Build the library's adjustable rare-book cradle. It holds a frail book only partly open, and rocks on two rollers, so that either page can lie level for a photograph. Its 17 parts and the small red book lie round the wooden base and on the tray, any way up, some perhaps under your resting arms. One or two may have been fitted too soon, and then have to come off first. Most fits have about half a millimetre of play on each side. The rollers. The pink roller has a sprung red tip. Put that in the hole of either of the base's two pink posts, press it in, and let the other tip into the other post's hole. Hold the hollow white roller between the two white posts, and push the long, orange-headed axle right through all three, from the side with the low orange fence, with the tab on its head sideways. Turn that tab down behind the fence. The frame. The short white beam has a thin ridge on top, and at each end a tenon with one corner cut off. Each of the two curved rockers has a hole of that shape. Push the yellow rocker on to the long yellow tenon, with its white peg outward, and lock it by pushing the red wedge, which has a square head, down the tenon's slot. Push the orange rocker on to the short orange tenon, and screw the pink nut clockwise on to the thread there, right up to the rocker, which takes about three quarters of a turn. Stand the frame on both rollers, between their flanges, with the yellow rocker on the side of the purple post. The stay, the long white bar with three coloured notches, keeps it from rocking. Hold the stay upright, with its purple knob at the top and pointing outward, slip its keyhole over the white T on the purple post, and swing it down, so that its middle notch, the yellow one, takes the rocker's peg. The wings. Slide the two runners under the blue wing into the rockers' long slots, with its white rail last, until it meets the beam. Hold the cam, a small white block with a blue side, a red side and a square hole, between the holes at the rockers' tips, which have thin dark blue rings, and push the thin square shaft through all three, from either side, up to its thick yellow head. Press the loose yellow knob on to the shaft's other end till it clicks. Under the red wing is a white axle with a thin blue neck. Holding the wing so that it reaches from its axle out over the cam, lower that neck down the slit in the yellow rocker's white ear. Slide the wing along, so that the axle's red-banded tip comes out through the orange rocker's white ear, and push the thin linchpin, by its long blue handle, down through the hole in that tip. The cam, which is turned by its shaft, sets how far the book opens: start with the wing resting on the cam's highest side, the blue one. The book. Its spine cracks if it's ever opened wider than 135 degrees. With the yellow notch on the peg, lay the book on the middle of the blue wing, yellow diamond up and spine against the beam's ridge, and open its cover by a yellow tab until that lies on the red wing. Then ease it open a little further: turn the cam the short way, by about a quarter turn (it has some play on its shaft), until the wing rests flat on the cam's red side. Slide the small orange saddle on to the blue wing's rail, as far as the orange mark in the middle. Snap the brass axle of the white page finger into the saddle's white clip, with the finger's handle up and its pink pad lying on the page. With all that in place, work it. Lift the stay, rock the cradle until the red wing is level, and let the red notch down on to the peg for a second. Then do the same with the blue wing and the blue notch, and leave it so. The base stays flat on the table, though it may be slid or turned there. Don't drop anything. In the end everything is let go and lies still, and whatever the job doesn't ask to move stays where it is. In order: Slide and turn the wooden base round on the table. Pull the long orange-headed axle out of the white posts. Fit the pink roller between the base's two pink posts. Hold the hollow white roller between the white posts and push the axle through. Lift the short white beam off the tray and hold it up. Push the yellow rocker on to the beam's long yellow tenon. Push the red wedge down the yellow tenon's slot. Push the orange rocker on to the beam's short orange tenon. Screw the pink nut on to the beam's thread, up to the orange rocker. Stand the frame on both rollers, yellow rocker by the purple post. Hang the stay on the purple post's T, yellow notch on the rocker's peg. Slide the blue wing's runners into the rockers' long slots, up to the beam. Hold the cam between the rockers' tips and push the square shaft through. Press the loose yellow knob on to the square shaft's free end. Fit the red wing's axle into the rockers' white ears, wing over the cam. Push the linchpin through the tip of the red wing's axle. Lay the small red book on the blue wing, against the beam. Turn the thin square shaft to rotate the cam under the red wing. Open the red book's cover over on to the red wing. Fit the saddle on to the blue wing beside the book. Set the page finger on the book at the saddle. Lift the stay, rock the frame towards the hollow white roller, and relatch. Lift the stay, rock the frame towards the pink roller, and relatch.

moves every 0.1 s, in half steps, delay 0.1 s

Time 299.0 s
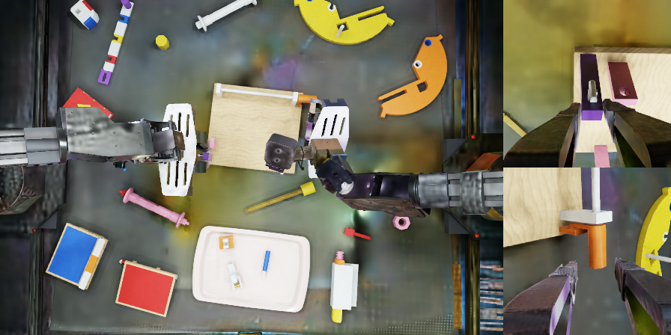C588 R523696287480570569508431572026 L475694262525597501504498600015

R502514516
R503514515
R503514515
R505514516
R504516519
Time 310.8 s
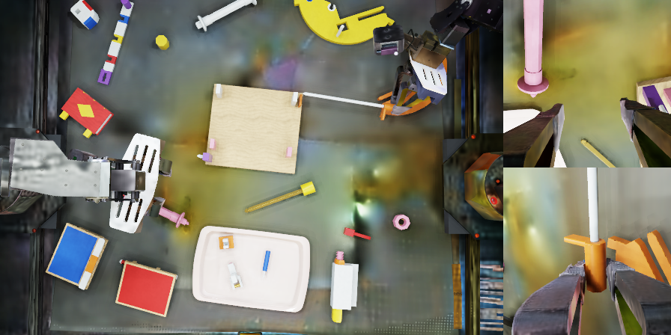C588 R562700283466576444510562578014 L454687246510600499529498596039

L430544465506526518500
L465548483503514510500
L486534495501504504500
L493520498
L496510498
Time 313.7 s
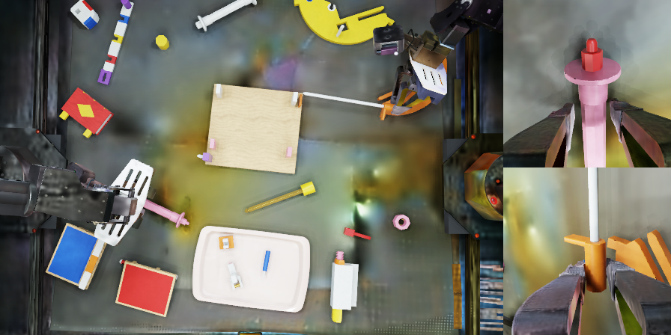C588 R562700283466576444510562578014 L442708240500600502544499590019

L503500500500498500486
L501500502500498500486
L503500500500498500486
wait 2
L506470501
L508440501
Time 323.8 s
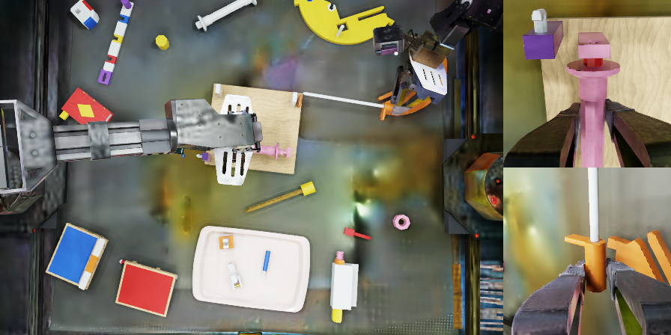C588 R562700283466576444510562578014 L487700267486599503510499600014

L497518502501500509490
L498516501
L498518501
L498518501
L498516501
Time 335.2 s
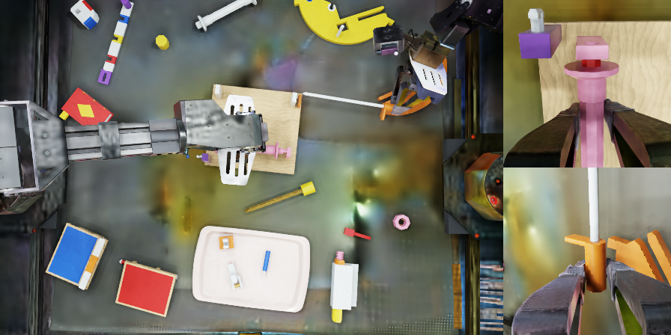C588 R562700283466576444510562578014 L487701267482598503508499600014

L506504498
L504504499
L503504498
L502504499
hold
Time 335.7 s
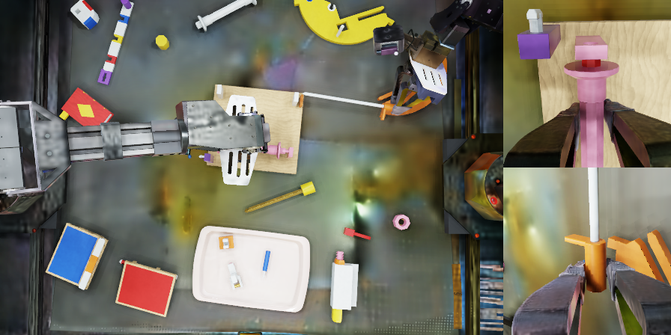C588 R562700283466576444510562578014 L487701267483598503509498600014

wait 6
L500504500501500504490
L500506500500500507490
L499506498500502507490
L497506500500500507490
L498508497500500507490
L496508498500500510490
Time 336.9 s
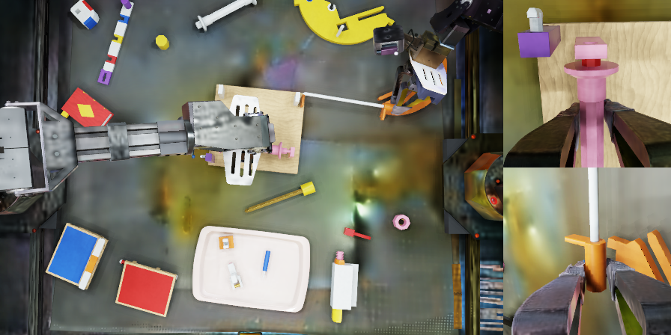C588 R562700283466576444510562578014 L488701267480598504509498600014

L499508498501500509490
L499510498501500509490
L499510496
L500508497
L499508498
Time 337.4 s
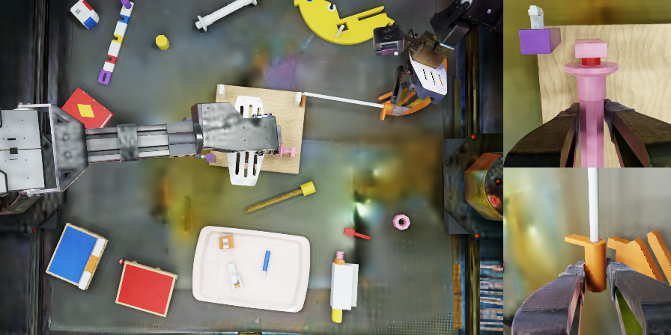C588 R562700283466576444510562578014 L488701267476597504509498600014

L498508497
L498508497
L498508497
L498508497
L498508497
L498508497
L498508497
L496508498
L498508497
L498508497
L498508497
L498508497
L496508498
L496508498
L493508498
L493508500
L493508500
L493508500
L493508500
L493508500
L493508500
L493508500
L493508500
L493508500
L493508500
L493508500
L493508500
L493508500
L492508499
L493508500498500501514
L492508499498500501514
L494496499498500501511
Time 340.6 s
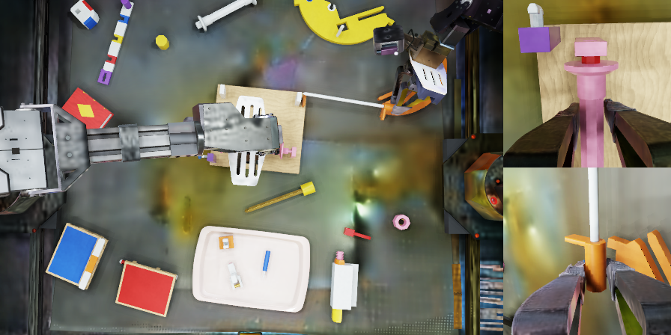C588 R562700283466576444510562578014 L489701267477597504509498600021

L490480497
L500468500497500490500
L512456499496500471500
L513464501497498475500
L507480502497498490500
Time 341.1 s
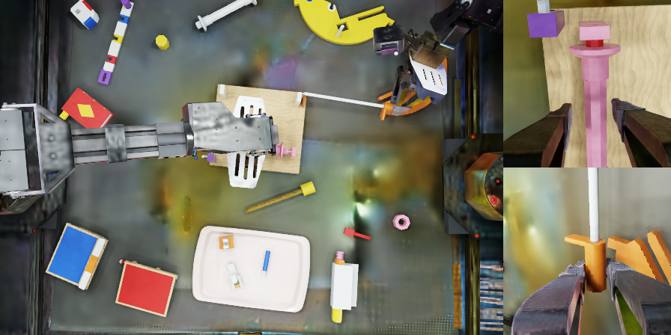C588 R562700283466576444510562578014 L492697266487599503510498599027

L505490504
L507492502
L506494505
L499500506
L496502505
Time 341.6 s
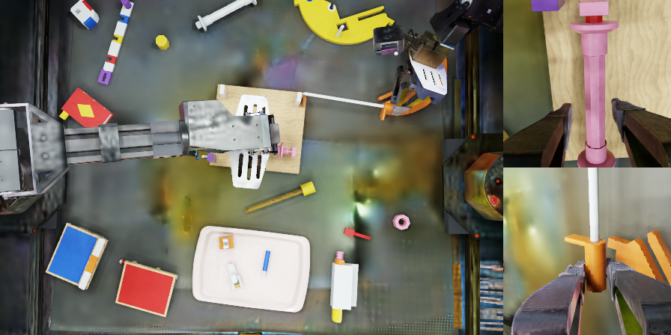C588 R562700283466576444510562578014 L494694266490600503510498599027

L496504505
L494504505
L496502505
L498500504
L498502504
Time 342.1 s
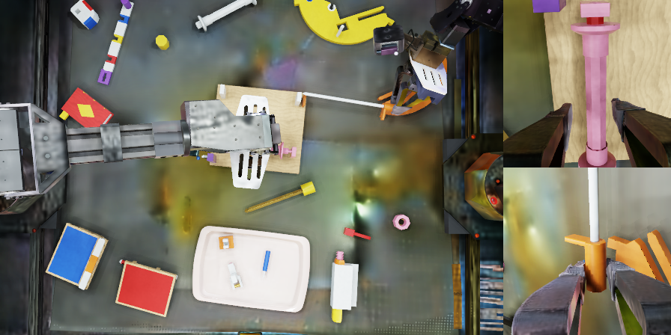C588 R562700283466576444510562578014 L494694266489599502510499599027

hold
L498502504
hold
hold
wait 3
L500494500500500500478
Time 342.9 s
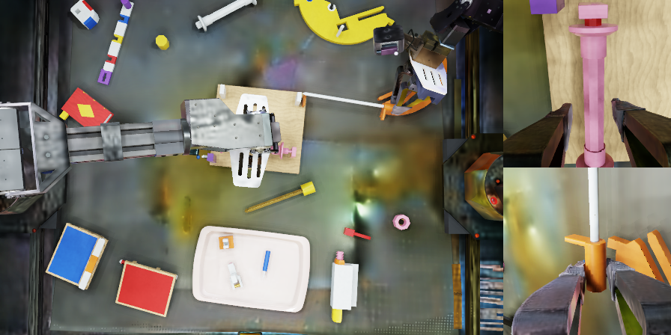C588 R562700283466576444510562578014 L494695266489599502510499600027

L500488500502500499478
L514488499502502496490
L532488499501502492500
L536494498500502490505
L535502497499504491505
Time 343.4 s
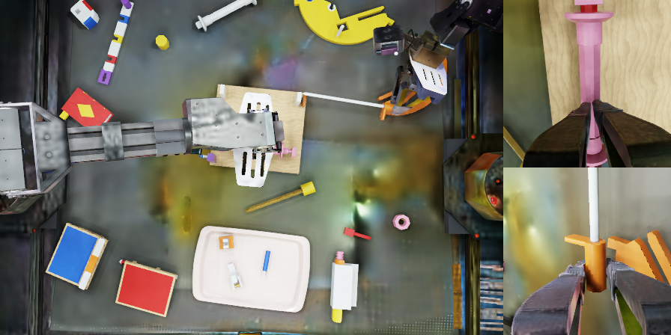C588 R562700283466576444510562578014 L497693267491600503510498600001

L525506494500504493500
L516508495
L508508497
L502508496
L502506496
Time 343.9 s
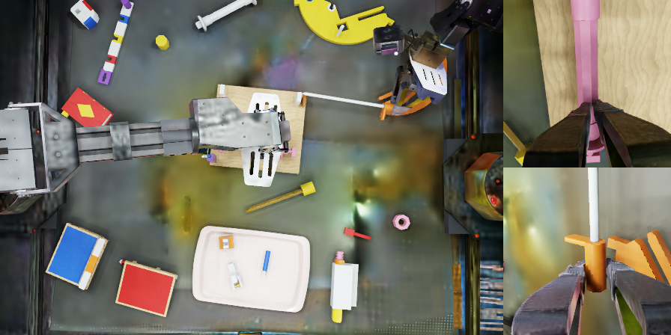C588 R562700283466576444510562578014 L501694267495600502510498599001

L501508494
L499510496
L499510496
L499510496
L498510494
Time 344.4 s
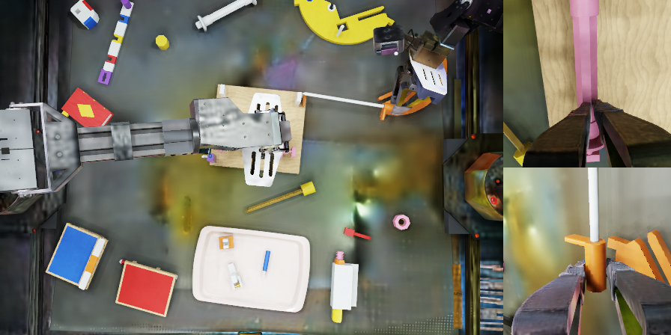C588 R562700283466576444510562578014 L501695267496600503510498599001

L498510494
L499510496
L499510496
L496510495
L498508494
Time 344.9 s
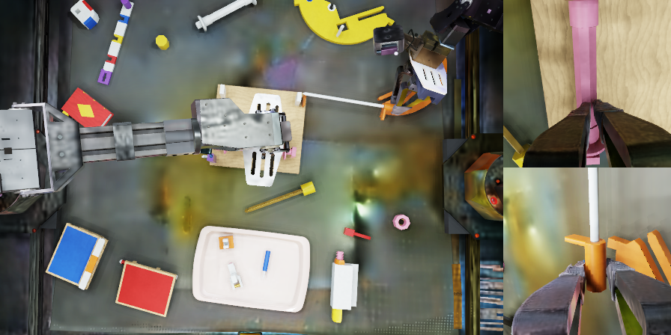C588 R562700283466576444510562578014 L501696267496600503510498599001

L499508496
L499498496
L499490496
L490472497
L480458500
L467446502
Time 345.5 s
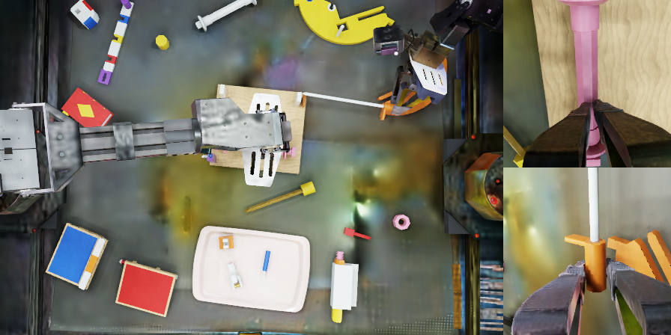C588 R562700283466576444510562578014 L500695267494600502510498599001

L455444503
L465460503
L481478504
L491490501
L494494502
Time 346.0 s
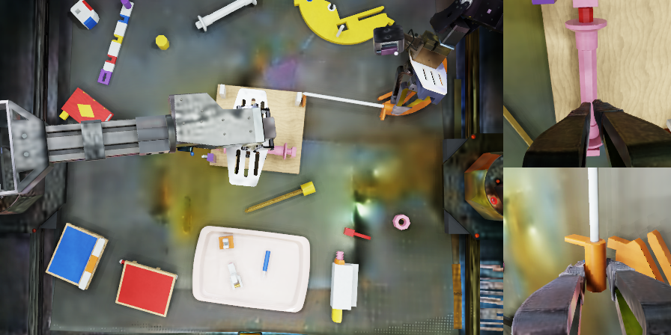C588 R562700283466576444510562578014 L495687267495600502511498599001

L496492501
L497494502
L498496504
hold
hold
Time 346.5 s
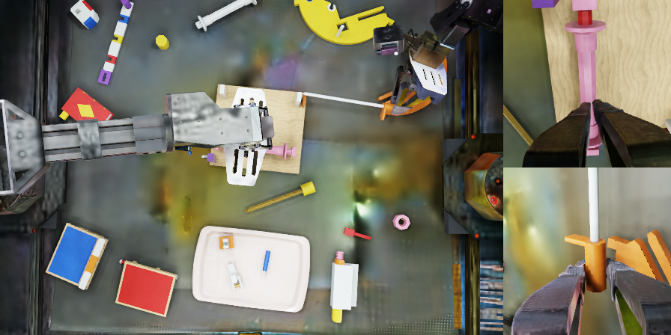C588 R562700283466576444510562578014 L494687267495600503511498599001

hold
hold
L501504524498492494537
L504510549495486486536
L505516598496476474522
L500518629495468466500
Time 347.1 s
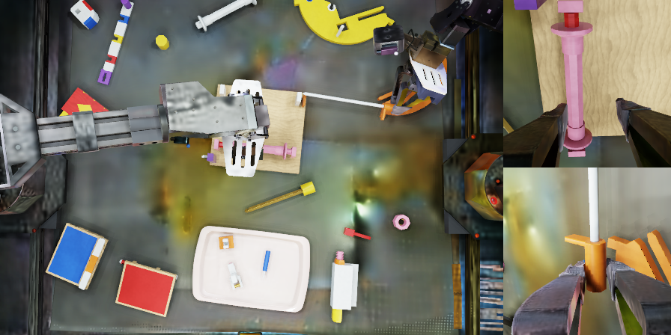C588 R562700283466576444510562578014 L494688272500600501506499600035

L491516648500462463500
L483514649502462462500
L472510642506462464500
L464508640507462465500
L453504636511462467500
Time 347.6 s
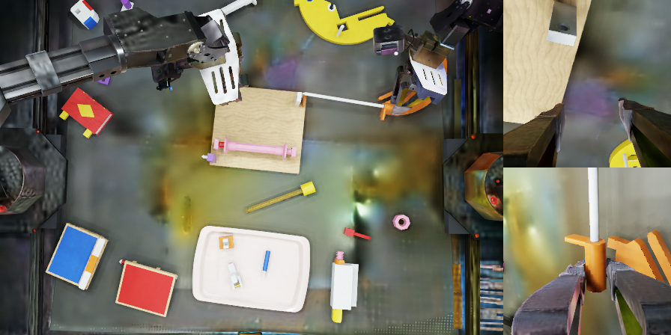C588 R562700283466576444510562578014 L490691304526596506478499598037

L444504633512460469500
L446506619513464473500
L452514607511468477500
L478526568508480487500
L503536535502490493500
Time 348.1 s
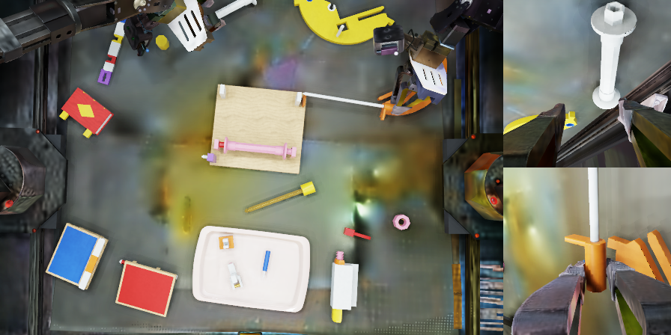C588 R562700283466576444510562578014 L478692331541588524453497588037

L513536508
L512524499
L510512497
L510510497
L509510499
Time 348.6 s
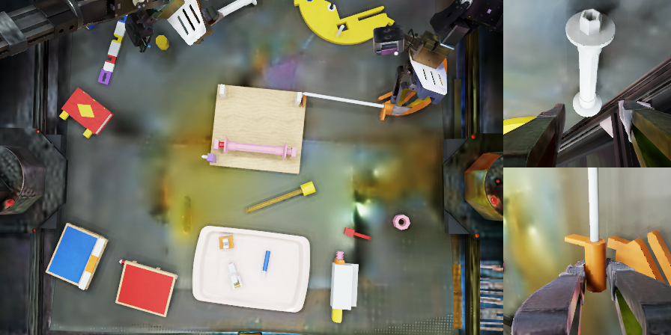C588 R562700283466576444510562578014 L478695334541587526450498587037

L510506497
L509500499
L506500501
L502498503
L500500500
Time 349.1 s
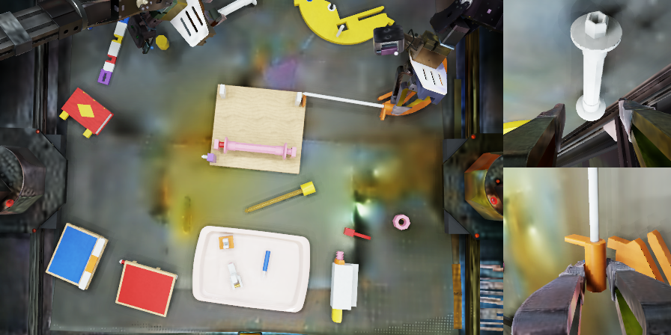C588 R562700283466576444510562578014 L479696334541587526451498587037

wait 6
L507520510500502500500
L513542518500504500500
L516550518
L517548517
L515536514
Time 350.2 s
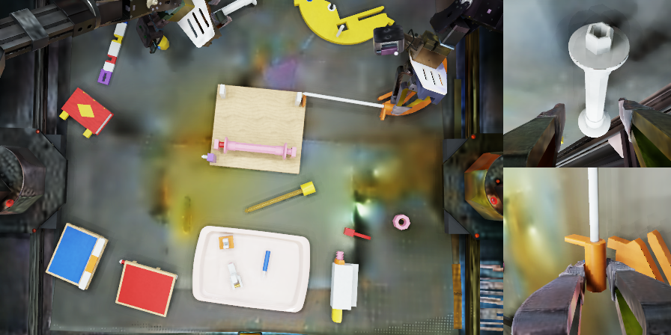C588 R562700283466576444510562578014 L482703335542587524453498588037

L513526511
L507516510
L505510506
L502506503
hold
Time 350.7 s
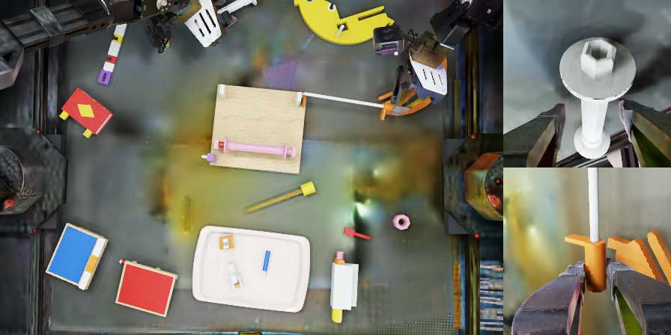C588 R562700283466576444510562578014 L483707337542587525452498588037

hold
hold
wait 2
L498500501500502500463
L498500501500502500463
L498500501500500500478
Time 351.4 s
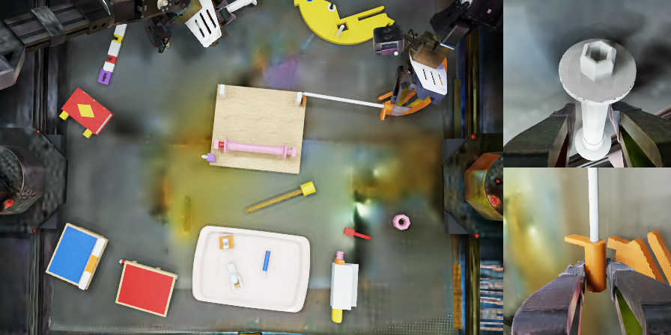C588 R562700283466576444510562578014 L484708337542587525453498588019

L500500500500500500485
L498500501500500500485
L498500501500500500485
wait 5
R511486502499494496490 L500472500
R522472503500488493490 L502444499
R515488504501490494490 L525422460502516499490
R507512502502494496490 L549408422503532498490
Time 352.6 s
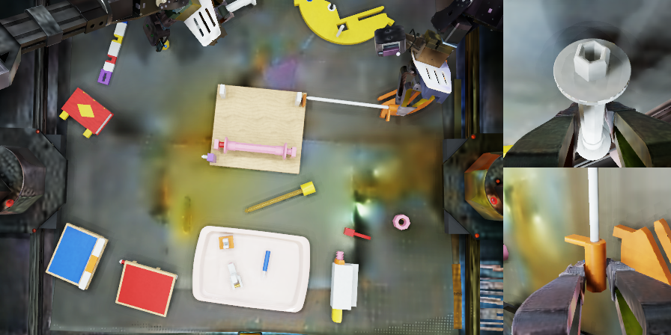C588 R564698282471576442508563577014 L483704336541588523454499589015

R501514504 L564424381502546499490
R500510503 L569438360502552499490
R500504500 L561452356500554497490
L554458357500554497490
L540476369500548497490
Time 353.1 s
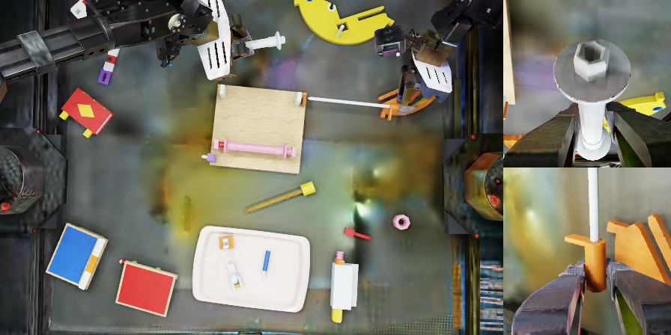C588 R565699283472577442509562578014 L495693314546588509484498599015

L530490379499542496490
L515514425499526498490
L504532465499510498490
L496528491
L495520496
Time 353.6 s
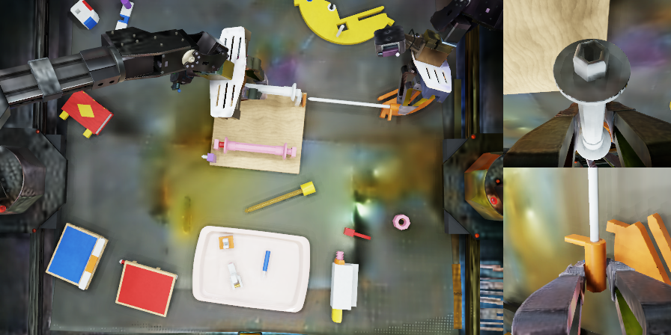C588 R565700283472577442509562578014 L502692293550587496512497599015

L495510496
L495510496
L495508496
L495508496
L496506498
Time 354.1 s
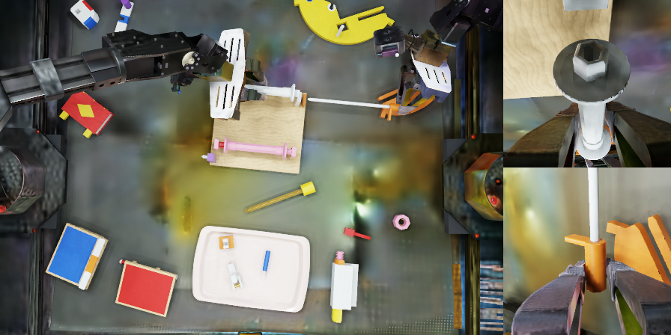C588 R565700283473577442508562578014 L501693293550587496512497599015

L497504500
hold
hold
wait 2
R496500501 L501500502498500494490
R491500504 L504500502498500487490
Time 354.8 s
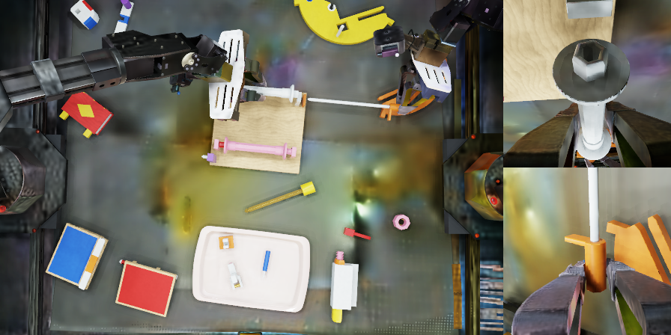C588 R565700283473577442508562578014 L501694293549587496512498599015

R491500501 L504508505497498482490
R496500501 L501510509497496482490
L497512510497494490490
L491514509496494495490
L492514506498496504490
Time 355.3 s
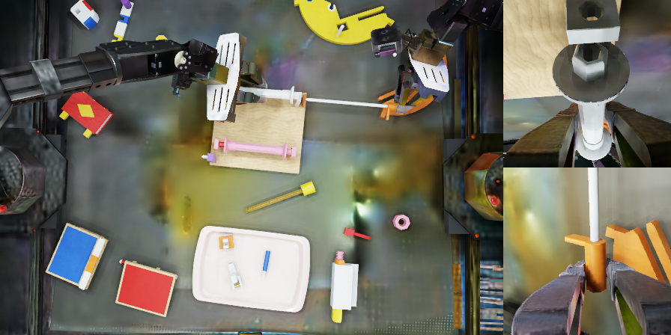C588 R564700283473577442507562578014 L502696292558581495513497599015

L496510505499496508490
L498510504500498510490
L500510503501502509490
L500508503501502509490
L500508503501500512490
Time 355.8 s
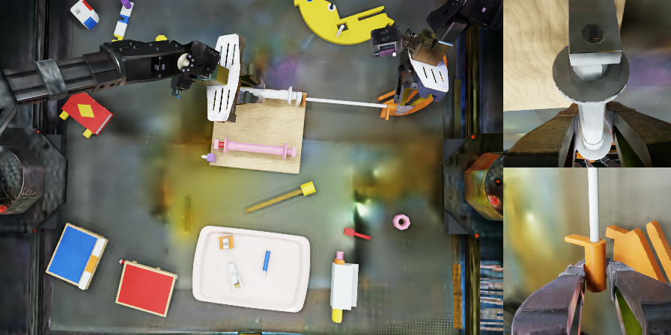C588 R564700283473577442508562578014 L501699292554584496511498599015

L501508502501500512490
L502508503501500509490
L504504502
L504500502
L504496505
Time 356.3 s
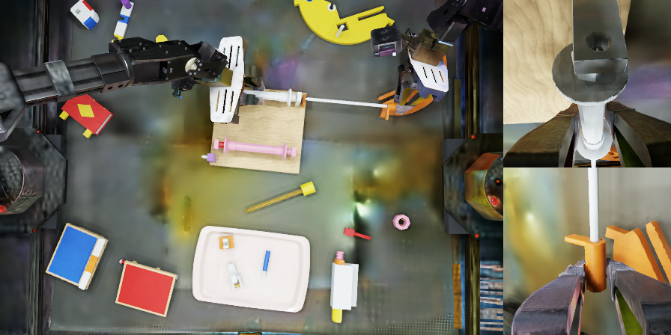C588 R564700283473577442508562578014 L500701292549587496511498599015

L504494505
L504496505
L504496505
L504496505
L504494505
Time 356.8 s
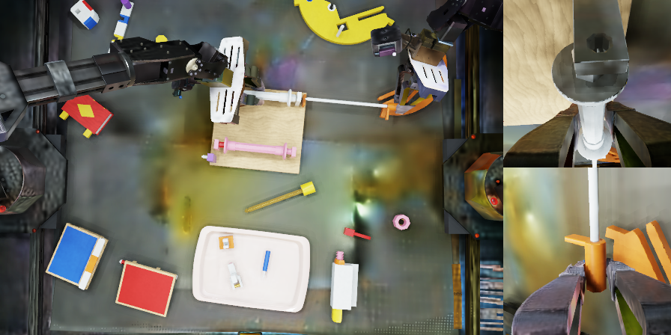C588 R564700283473577442508562578014 L501701292548588496512498599015

L502496503
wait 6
R496498501500498503490 L501498502
R494498502 L499498506502502499490
R491498504 L501498504
R491498504
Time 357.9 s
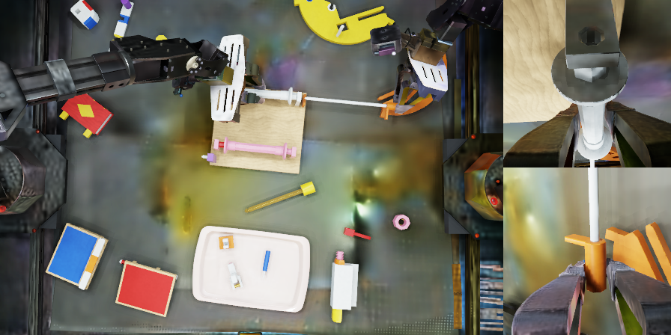C588 R564700284472576442508562578014 L501700293548587496511498599015

R488500501
R486498501
R486500501
R486500501
R484498502
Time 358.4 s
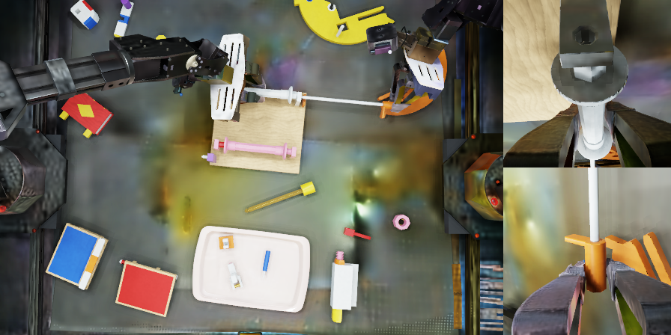C588 R562700284472576442507562578014 L501700293549587496512498599015

R486498501
R486500501
R487498502
R484498502
R482498503
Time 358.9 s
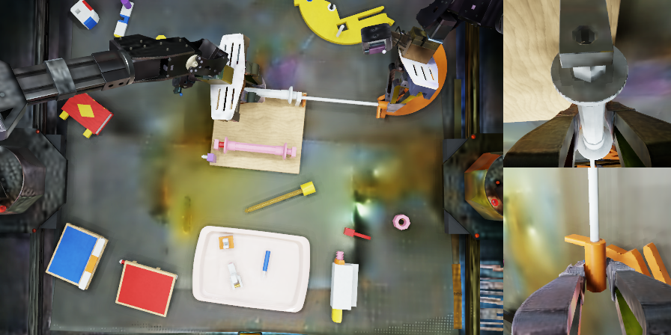C588 R560700284472576441507563578014 L501700293549587496512498599015

R484498502
R487498499
R490498500
R490498500
R490498500
R490498500
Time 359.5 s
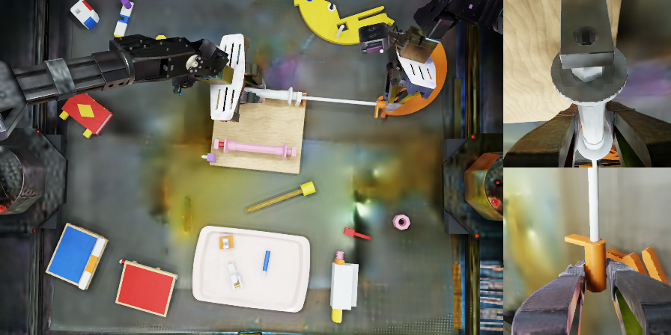C588 R559700284473576441507563578014 L501700293548587496513498599015

R490498500
R492498499
R494498499
R494500499
R500498500
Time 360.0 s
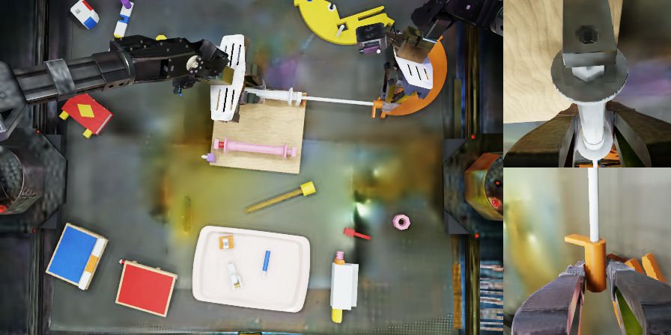C588 R557700284472576442507562578014 L501700293548587496513498599015

hold
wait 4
R488500501
R472500503500502503490
R446500505
R429500505
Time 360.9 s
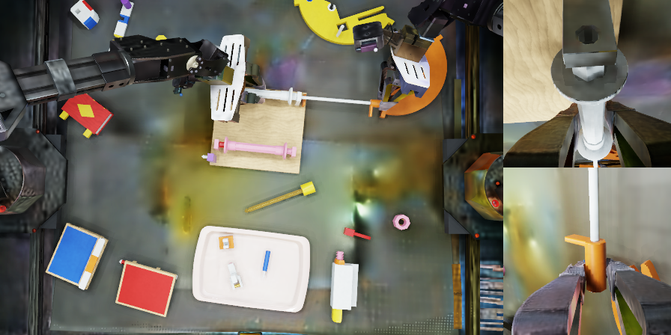C588 R555699285471576442507562578014 L501700293548587496513498599015

R420502506
R418502506
R418502506
R425504503
R447502502
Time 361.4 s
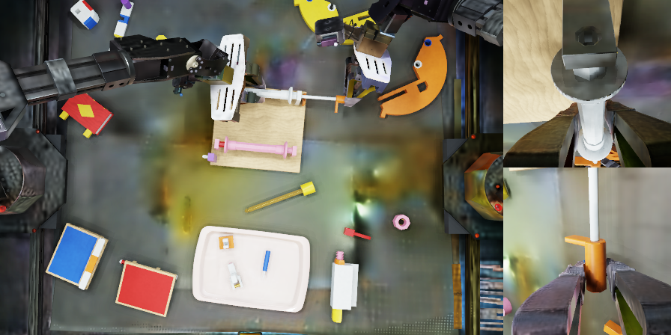C588 R538699287470576442507563578014 L501700293549587496512498599015

R458502501
R461502501
R466500498
R470500500
R474500499
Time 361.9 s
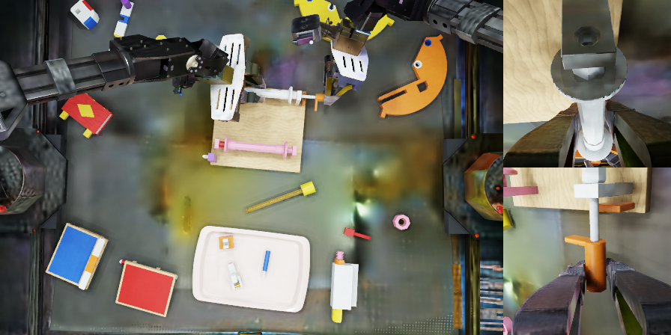C588 R530700288470575442507563578014 L501700293549587496512498599015

R479500498
R483500497
R483500497
R484500499
R484500499
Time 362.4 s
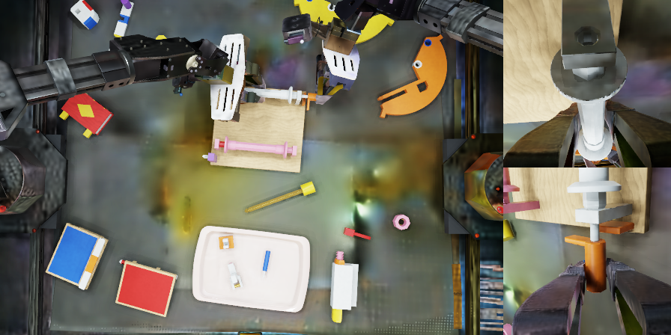C588 R526700288470575441507563577014 L501700293549587496512498599015

R484500499
R484500499
R489500498
R492500499
R493500498
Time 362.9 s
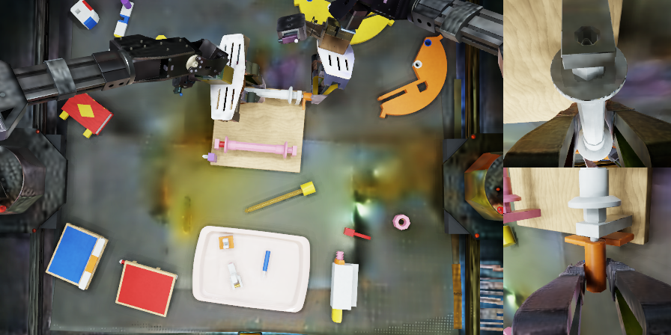C588 R524700288471575441507563577014 L501700293549587496512498599015

R493500498
R495500496
R496500498
R495500496
hold
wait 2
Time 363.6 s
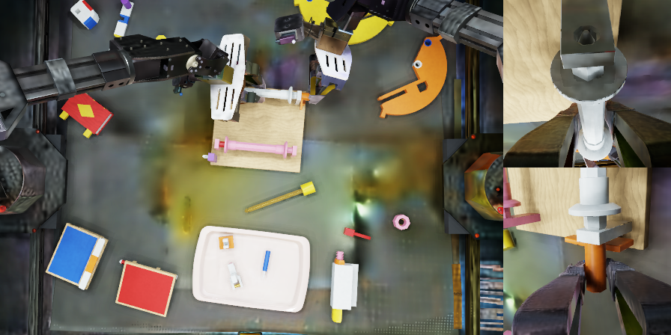C588 R523700288470576442507562578014 L501700293549587496512498599015

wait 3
L499502498500500500521
L500500500500500500521
L497502500498500501517
L499500496
hold
hold
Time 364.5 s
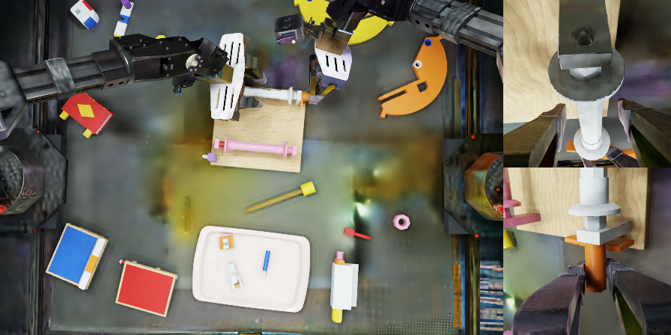C588 R523700288470576442507562578014 L501700293549587496512498599035

hold
hold
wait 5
L487472499502504499500
L473446497503506498500
L462414468520538497500
